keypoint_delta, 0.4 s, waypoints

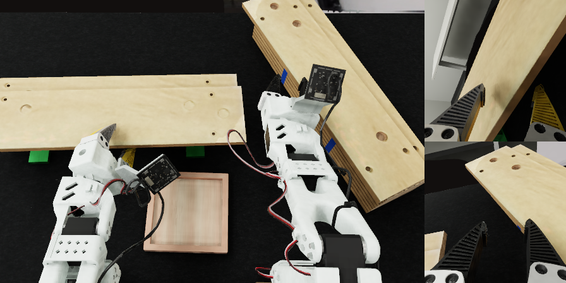R 125 451 306, 1 32 95, 99 15 -6, 27. L -120 472 224, -1 37 93, 39 85 -34, 39. Camera 573, 3 90 43, 100 -3 0

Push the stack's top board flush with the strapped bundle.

R500501500504501499495499500 L500504497495480510504497498
